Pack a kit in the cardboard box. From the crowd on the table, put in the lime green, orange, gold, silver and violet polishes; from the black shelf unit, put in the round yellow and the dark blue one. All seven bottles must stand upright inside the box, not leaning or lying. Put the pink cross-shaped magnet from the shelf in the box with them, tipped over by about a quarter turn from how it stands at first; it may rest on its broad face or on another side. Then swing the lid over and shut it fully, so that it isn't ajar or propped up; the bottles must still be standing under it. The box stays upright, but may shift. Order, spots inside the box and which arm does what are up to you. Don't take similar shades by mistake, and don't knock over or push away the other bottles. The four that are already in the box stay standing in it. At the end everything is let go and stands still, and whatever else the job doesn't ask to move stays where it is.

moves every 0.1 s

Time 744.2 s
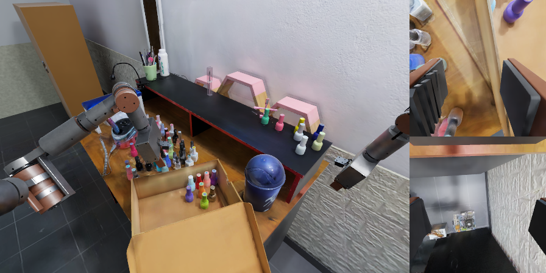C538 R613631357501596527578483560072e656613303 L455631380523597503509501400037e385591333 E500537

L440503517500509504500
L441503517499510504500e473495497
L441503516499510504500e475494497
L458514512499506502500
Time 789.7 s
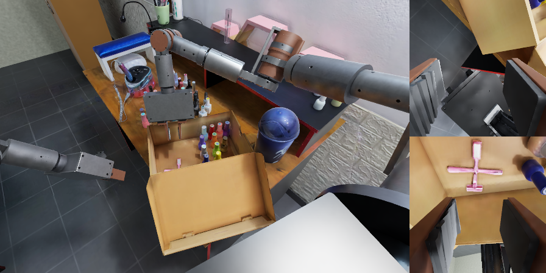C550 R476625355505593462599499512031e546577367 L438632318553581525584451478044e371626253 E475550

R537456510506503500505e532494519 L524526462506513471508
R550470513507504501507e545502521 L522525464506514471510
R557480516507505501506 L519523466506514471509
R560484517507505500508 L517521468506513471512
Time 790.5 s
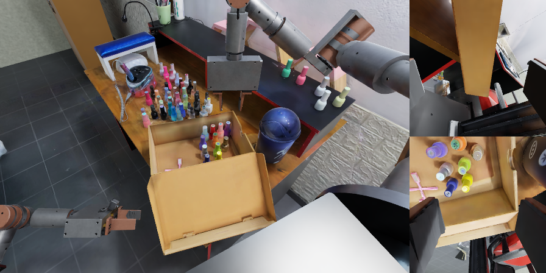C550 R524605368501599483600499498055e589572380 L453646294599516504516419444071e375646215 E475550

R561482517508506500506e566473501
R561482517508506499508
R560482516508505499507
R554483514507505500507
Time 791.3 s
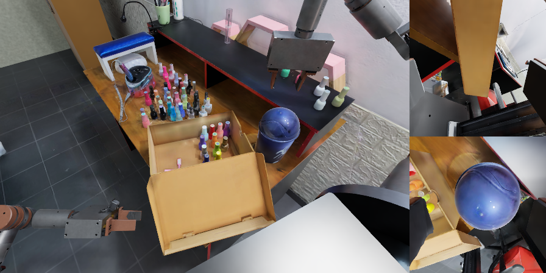C550 R563593378500600500599500485069e629557373 L453646294599515504515419444071e376646215 E475550

R503499501
hold
hold
L513502503
L527504506
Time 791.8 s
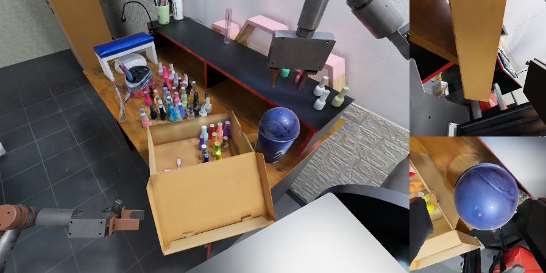C550 R563593378500600500599500485069e630556373 L456647295599515504515419443071e378646216 E475550

L530503506
L529502506
L524493501492500498500
L520485497485500497500
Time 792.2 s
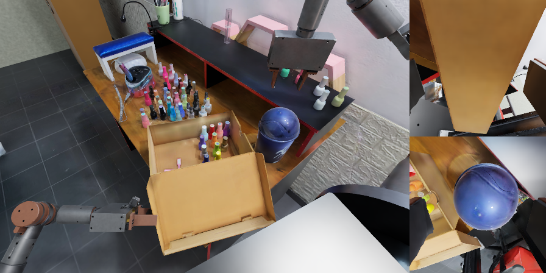C550 R563593378500600500599500485069e630556373 L468645296599514503513414451071e385647218 E475550

L511474494476501494495
L504464492467501491495
L501461497465500491500
L500460501465500491500
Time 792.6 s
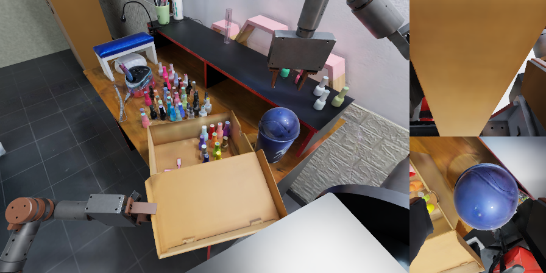C550 R563593378500600500599500485069e630556373 L470630294600501498501400500068e387647221 E475550

L499460507465501491500
L497460511465501491500
L496460516466500491500
L495462520465500491500e493495512
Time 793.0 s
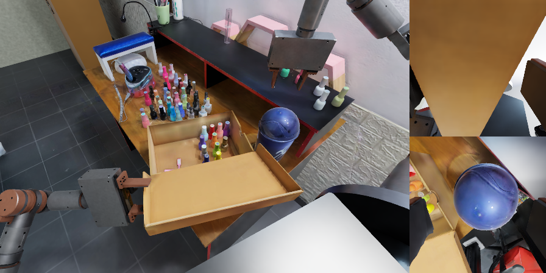C550 R563593378500600500599500485069e630556373 L469612300599485502487416553068e387646225 E475550

L493464524466501489500e492494513
L492465526466501488500
L491469534466501487500
L490472539468502485500
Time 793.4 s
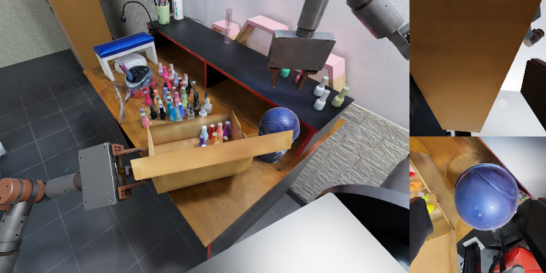C550 R563593378500600500599500485069e630556373 L465598314594469512475459588068e386643231 E475550

L488478545469502485500
L487484550469503485500
L486492552470504485500e497487525
L485500553471504485500e495485526
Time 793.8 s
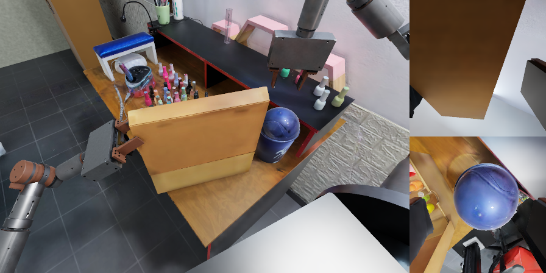C550 R563593378500600500599500485069e630556373 L458593336586456526477511597068e387639241 E475550

L486510552472505487500
L487517550472506488500
L488521542474505490500
L490523533477504493500
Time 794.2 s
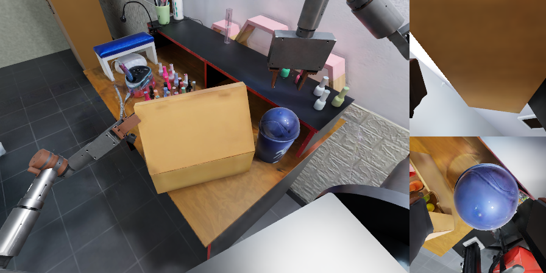C550 R563593378500600500599500485069e630556373 L453601356581455538490553584068e386633251 E475550

L492524526479504495500
L494524521481504495500
L495522516483504496500
L496519513485503497500e489492508
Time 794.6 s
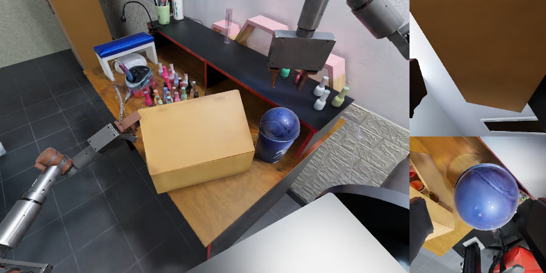C550 R563593378500600500599500485069e630556373 L450611364580461546499575566068e384629255 E475550

L497518511486503497500e490492508
L497520510486503497500
L493515504491502498500
L490510498496501499500
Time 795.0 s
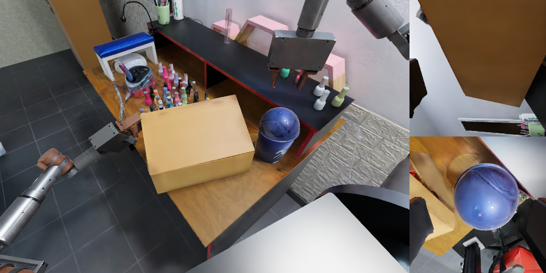C550 R563593378500600500599500485069e630556373 L447618367580466549504585553068e380627256 E475550

L487508495
L486507492
L480505491
L476503492
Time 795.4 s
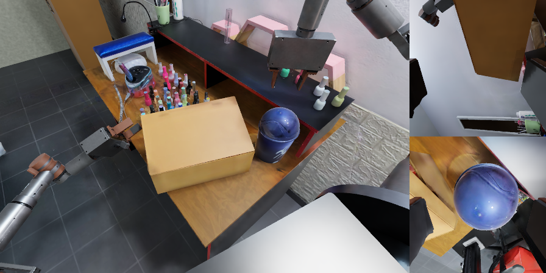C550 R563593378500600500599500485069e630556373 L440620364580466549505585552068e376629253 E475550

L466502491
L458501490
L466501493
L478500495
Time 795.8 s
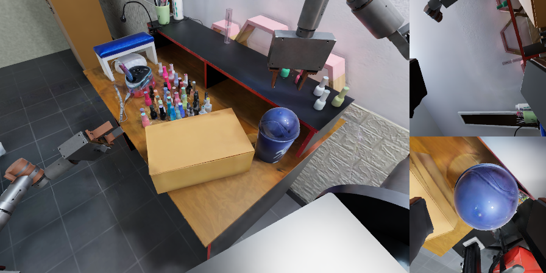C550 R563593378500600500599500485069e630556373 L426621360580466549504585552068e368629249 E475550

L489500497
L497501499
hold
hold
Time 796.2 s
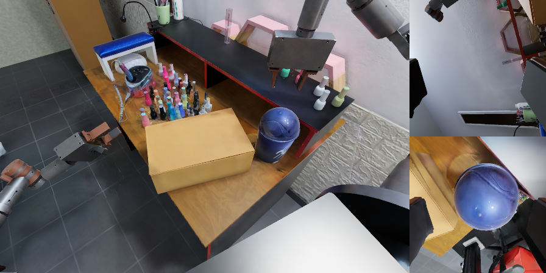C550 R563593378500600500599500485069e630556373 L424621360580466549504586552068e367629248 E475550

hold
hold
hold
hold
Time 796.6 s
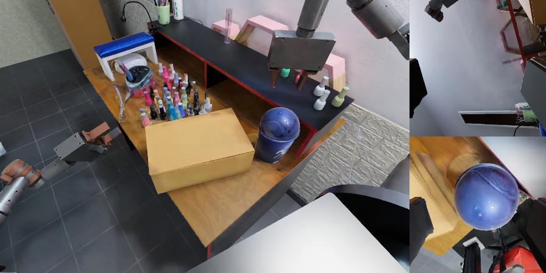C550 R563593378500600500599500485069e630556373 L424621360580466549504586552068e367629248 E475550

hold
hold
hold
hold
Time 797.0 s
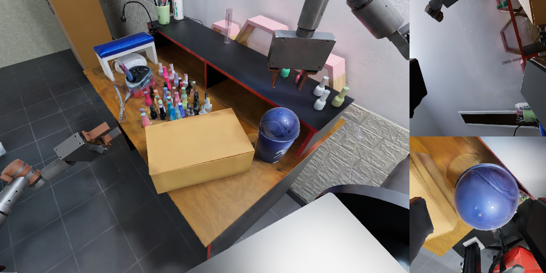C550 R563593378500600500599500485069e630556373 L424621360580466549504586552068e367629248 E475550

hold
hold
hold
hold
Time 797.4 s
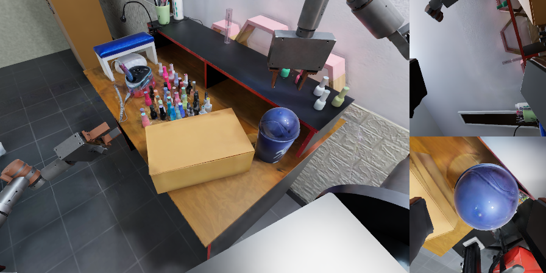C550 R563593378500600500599500485069e630556373 L424621360580466549504586552068e367629248 E475550

done
